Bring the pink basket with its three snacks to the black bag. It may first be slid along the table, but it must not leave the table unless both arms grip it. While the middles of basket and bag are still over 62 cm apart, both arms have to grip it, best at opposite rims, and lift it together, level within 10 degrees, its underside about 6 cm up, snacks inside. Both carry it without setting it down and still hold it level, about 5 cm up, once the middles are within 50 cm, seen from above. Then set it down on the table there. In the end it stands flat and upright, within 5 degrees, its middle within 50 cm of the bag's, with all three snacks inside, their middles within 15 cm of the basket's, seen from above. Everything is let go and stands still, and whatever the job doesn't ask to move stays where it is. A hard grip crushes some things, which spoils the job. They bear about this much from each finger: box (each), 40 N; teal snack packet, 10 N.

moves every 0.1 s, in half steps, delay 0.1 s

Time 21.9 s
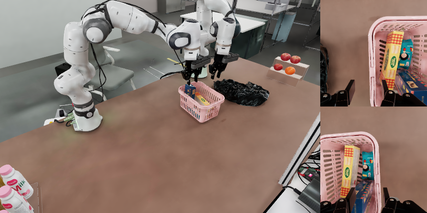C537 R548656517511599503414511450050e427563491 L590662545494600495414493449049e582552659

R488526509504498508500 L500490497
R495522506503498505500 L500494497
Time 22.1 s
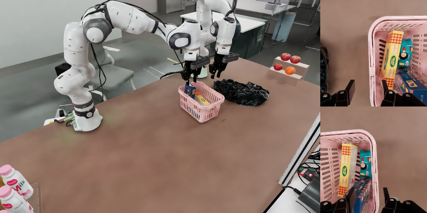C537 R547657518508600503414509449050e428563491 L590662545494600495414492449049e582552659

R499516504
R500506503
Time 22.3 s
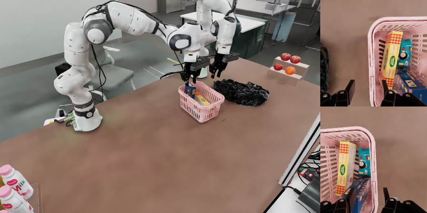C537 R546659518507600504414508449050e428564490 L590661544494600495414492449049e582552659

hold
R503494502
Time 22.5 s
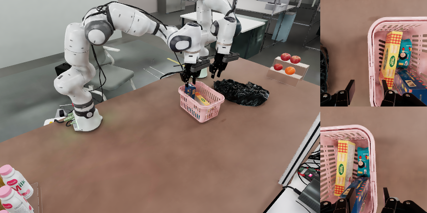C537 R546660518506600505414508449050e429564490 L590661544494600495414492449049e582552659

R503494500
R503494500
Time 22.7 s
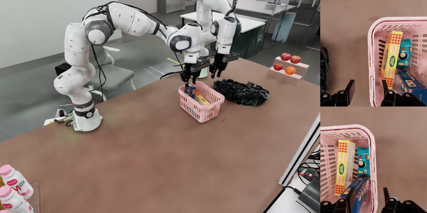C537 R546660519506600505414508449050e429564490 L590661544494600495414492449049e582552659

R501496498
hold
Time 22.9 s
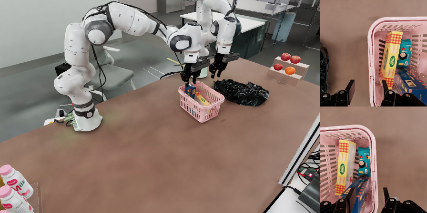C537 R546659519506600505414508449050e429564490 L590661544494600495414492449049e582552659

hold
hold
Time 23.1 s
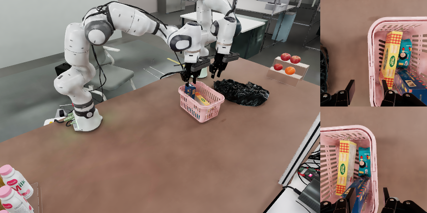C537 R547659519506600505414508449050e429564490 L590661544494600495414492449049e582552659

hold
hold
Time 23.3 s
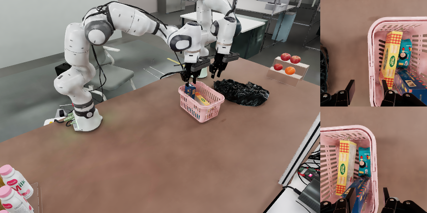C537 R547659519506600505414508449050e429564490 L590661544494600495414492449049e582552659

hold
hold
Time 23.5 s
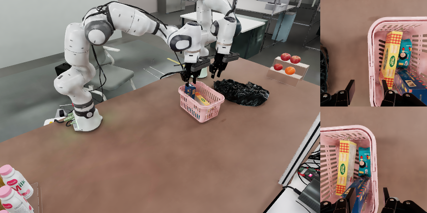C537 R547659519506600505414508449050e429564490 L590661544494600495414492449049e582552659

hold
hold
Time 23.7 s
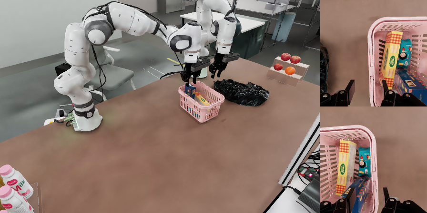C537 R547659519506600505414508449050e429564490 L590661544494600495414492449049e582552659

hold
hold
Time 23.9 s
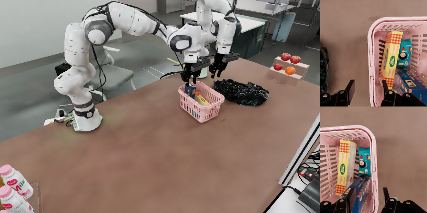C537 R547659519506600505414508449050e429564490 L590661544494600495414492449049e582552659

hold
hold
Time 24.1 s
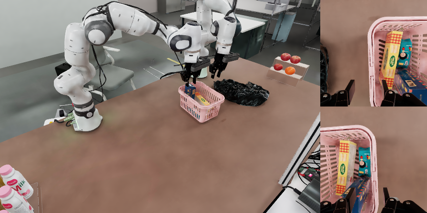C537 R547659519506600505414508449050e429564490 L590661544494600496414492449049e582552658

done
